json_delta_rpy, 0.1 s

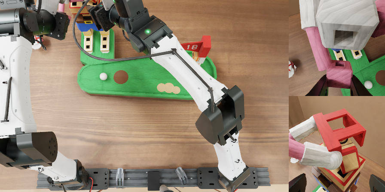R 499 158 300, 67 63 -38, 68 -73 -3, 70. L 441 259 292, 57 -17 -81, -33 -94 -3, 25. Camera 32 22 907, 28 1 -96, -1 -100 -1

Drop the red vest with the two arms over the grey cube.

{"left": {"position": {"x": 0.2, "y": 1.9, "z": 0.1}, "rotation": {"roll": 0.6, "pitch": 0.0, "yaw": -1.0}, "grip": 0.12}}
